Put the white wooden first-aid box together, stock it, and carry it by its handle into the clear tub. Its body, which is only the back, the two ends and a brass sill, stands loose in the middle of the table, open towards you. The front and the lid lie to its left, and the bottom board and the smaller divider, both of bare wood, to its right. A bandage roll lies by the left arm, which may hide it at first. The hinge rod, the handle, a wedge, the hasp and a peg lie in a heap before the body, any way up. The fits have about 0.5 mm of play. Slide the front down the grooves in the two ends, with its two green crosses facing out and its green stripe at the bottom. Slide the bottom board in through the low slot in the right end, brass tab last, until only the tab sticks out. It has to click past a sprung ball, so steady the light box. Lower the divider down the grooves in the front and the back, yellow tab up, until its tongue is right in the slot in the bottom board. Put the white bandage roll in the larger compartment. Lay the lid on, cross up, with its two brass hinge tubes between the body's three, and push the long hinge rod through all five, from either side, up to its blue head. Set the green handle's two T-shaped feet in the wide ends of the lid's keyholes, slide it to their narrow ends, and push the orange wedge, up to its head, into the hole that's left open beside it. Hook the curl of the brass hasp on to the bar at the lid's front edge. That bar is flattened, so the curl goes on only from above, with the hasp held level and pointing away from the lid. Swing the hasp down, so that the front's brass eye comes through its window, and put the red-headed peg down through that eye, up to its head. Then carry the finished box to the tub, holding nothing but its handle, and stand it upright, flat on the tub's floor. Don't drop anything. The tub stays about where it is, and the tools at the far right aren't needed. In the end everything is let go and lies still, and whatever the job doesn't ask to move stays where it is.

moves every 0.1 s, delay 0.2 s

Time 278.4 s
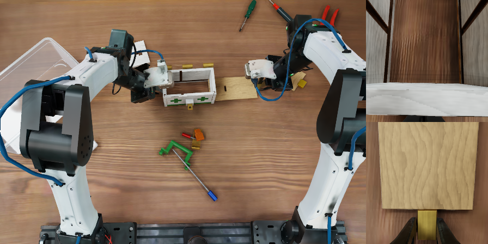C572 R562696339468595496490501600016 L488692334557582506509501400000

R500501500500500500495
R500501500500500500495
R500500500500500499509
R500499500
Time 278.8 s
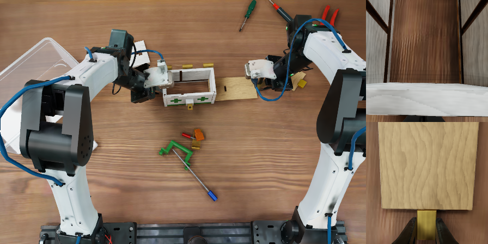C572 R562696339468595496490501600016 L488692334557582506509501400000

R501497500500500498500
R501496500
R500495500500500497500
R500493500500499497500
R500493500500499497500
R500493500501499497500
R500493501501499497500
R500493500500499497500
R500493500500499497500
R500493501501499497500
R500493501501499497500
R500493501
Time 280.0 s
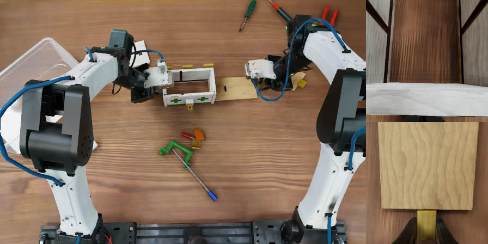C572 R562696339469595496490500600016 L488692334557582506509501400000

R500494501
R500494501
R500494500
R500494500
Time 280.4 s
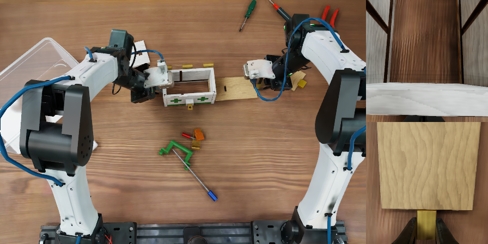C572 R562696340471596496489501599016 L488692334557582506509501400000

R500494501
R500494501
R500494502
R500495502
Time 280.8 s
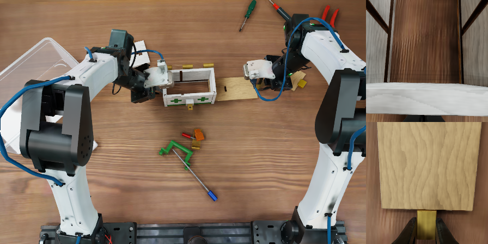C572 R562696339472596496489501599016 L488692334558581505509501400000

R500495502
R499495502
R499496502
R497496502
R496497502
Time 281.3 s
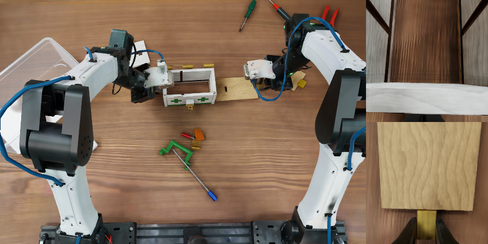C572 R562696339473596496489501599016 L488692334558581505509501400000

R495498502
R493498502
R492498502
R491498502
R490498502
R490499502
R490498503
